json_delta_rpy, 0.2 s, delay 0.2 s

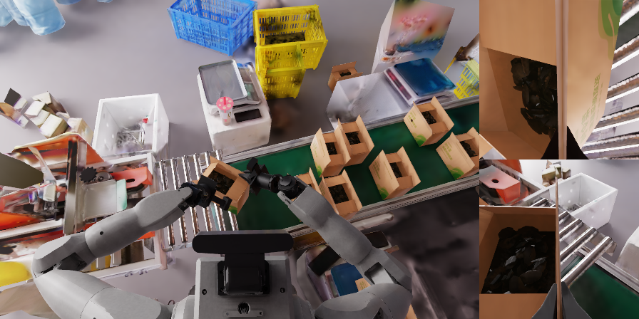R 527 0 341, 45 78 -43, 85 -52 -6, 3. L 468 113 336, 44 -23 -87, -76 42 -50, 3. Camera 23 3 1418, 47 0 -88, -1 -100 -1

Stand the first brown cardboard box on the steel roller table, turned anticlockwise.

{"right": {"position": {"x": 12.4, "y": 29.1, "z": 1.0}, "rotation": {"roll": 0.0, "pitch": 0.2, "yaw": 7.9}, "grip": 0.00}, "left": {"position": {"x": -1.2, "y": 16.4, "z": -1.1}, "rotation": {"roll": -0.8, "pitch": -2.3, "yaw": 8.4}, "grip": 0.00}}
